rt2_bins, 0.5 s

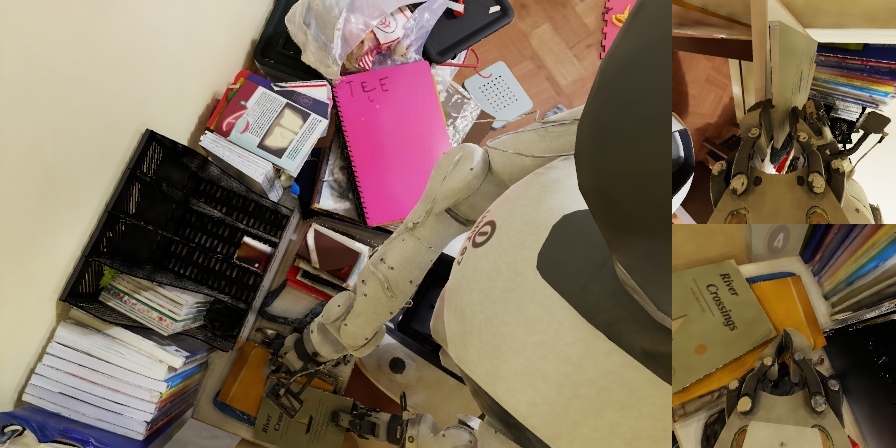R 267 335 40, 35 73 -58, 93 -23 27, 0. L 96 340 30, 81 39 -44, 39 19 90, 18. Camera 229 135 987, 8 -14 -99, -85 -52 0

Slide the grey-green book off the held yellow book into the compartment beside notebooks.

0 128 128 128 128 128 128 255 102 120 136 132 119 127 255
